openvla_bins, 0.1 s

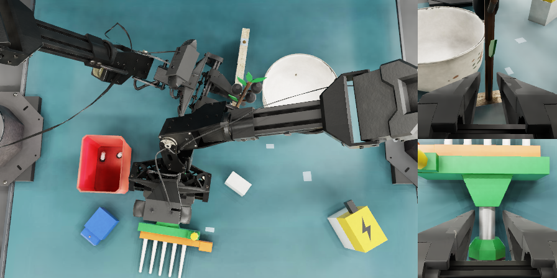R -80 137 752, -10 70 70, -99 -15 1, 28. L 55 -67 747, 91 39 13, -36 91 -21, 16. Camera 791, 0 -20 -98

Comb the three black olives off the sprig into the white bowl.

128 128 129 128 128 128 106 128 128 127 128 128 128 56
